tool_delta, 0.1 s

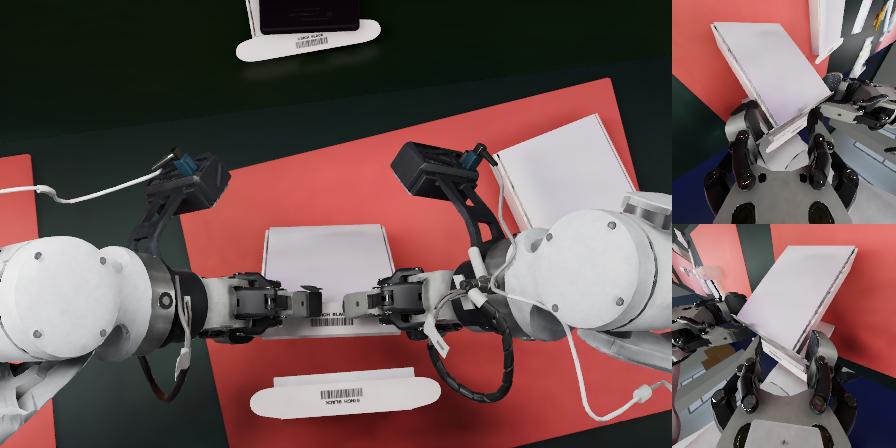R 38 729 86, -63 78 2, 78 63 7, 62. L -48 726 86, 62 78 9, 78 -62 1, 62. Camera 919, 0 98 21, 100 0 0

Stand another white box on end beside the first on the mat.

R493495496502497500498 L489510502498497499498
